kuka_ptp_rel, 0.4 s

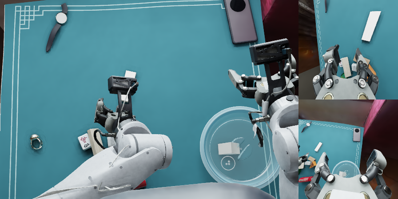R joints -88 -79 93 -127 -78 -4 64, 461 -251 284, 82 10 -56, 14 -99 3, 121. L joints 56 -83 -24 -76 98 56 -79, 433 99 77, 59 37 -72, 0 -89 -46, 45. Camera 185 6 1092, 25 -2 -97, -7 -100 0

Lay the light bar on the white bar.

L: PTP_REL {A1 5.63, A2 -4.82, A3 -8.19, A4 1.66, A5 14.00, A6 -1.17, A7 -8.14}
L: GRIP(45.7)
